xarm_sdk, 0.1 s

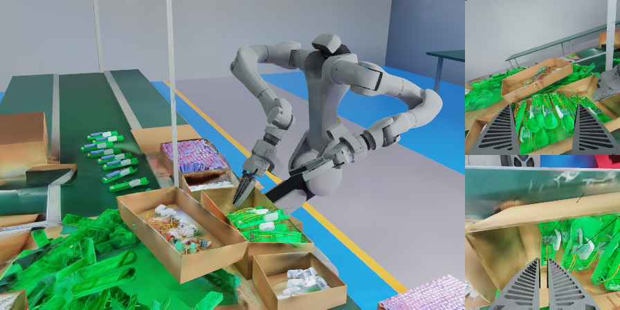R 449 217 67, 56 13 -82, 0 99 15, 13. L 312 410 226, 94 -3 -35, -13 -95 -28, 119. Camera 1006 1684 818, -32 -88 -34, -94 34 0
right.set_servo_cartesian([448.7, 216.6, 66.8, 169.3, 33.6, 174.2])
right.set_gripper_position(95)
left.set_servo_cartesian([311.8, 410.4, 226.4, -141.4, -63.6, -43.2])
left.set_gripper_position(840)

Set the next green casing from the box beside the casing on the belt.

right.set_servo_cartesian([450.1, 217.5, 48.6, 169.3, 33.6, 174.5])
right.set_gripper_position(92)
left.set_servo_cartesian([311.8, 410.5, 226.5, -141.3, -63.7, -43.2])
